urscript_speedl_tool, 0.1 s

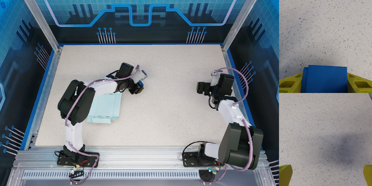R 371 822 518, 5 65 76, 100 0 -7, 89. L -7 888 566, 54 75 39, 58 1 -82, 41. Camera 940, 0 87 50, 100 0 0

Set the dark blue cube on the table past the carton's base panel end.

speedl(in_tool([0.000, 0.000, 0.000, 0.00, 0.00, 0.00]), a=5) # right
rq_move(11) # right
speedl(in_tool([-0.006, 0.253, -0.022, -0.03, 0.03, -0.02]), a=5) # left
rq_move(255) # left
